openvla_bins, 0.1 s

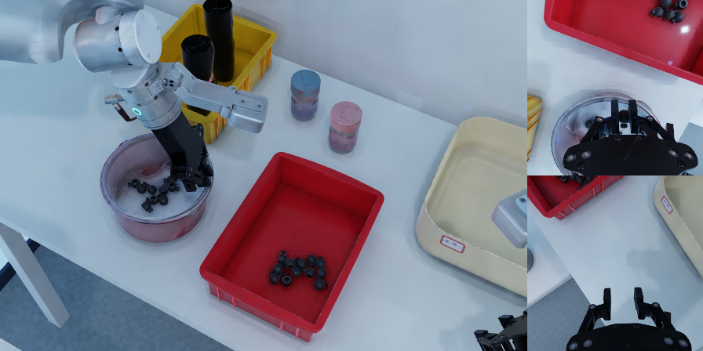R 254 168 692, -23 19 96, 87 -39 29, 27. L -85 -1 905, 31 58 75, -13 81 -57, 11. Camera 853, 0 -59 -81

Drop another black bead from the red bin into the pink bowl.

128 128 128 128 128 128 100 123 135 143 130 132 138 0
